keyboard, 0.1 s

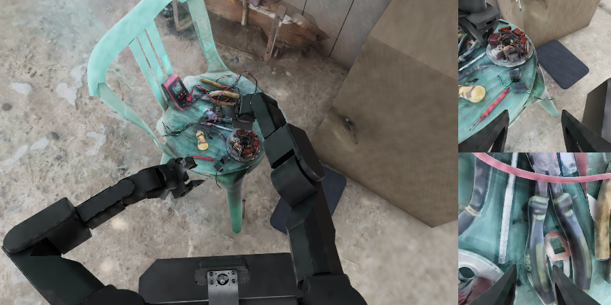R 40 1160 564, -17 97 18, 14 -16 98, 35. L -90 1050 334, 71 61 35, 43 1 -90, 52. Camera 1180, 0 93 36, 100 -1 0

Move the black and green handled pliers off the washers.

R> x1
